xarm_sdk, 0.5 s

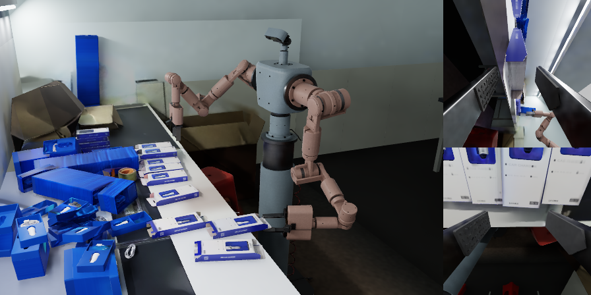R 434 -419 138, 3 0 -100, -1 -100 0, 82. L 279 437 16, 94 -35 0, 0 0 100, 54. Camera 944 1739 874, -32 -88 -34, -94 34 0
right.set_servo_cartesian([434.4, -418.9, 138.1, -179.9, -1.6, -0.4])
right.set_gripper_position(846)
left.set_servo_cartesian([278.6, 436.9, 15.5, 90.2, 0.1, 69.8])
left.set_gripper_position(561)

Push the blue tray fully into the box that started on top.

right.set_servo_cartesian([434.3, -418.6, 138.1, -179.9, -1.6, -0.3])
left.set_servo_cartesian([305.1, 427.4, 15.4, 90.1, 0.6, 69.8])
left.set_gripper_position(544)
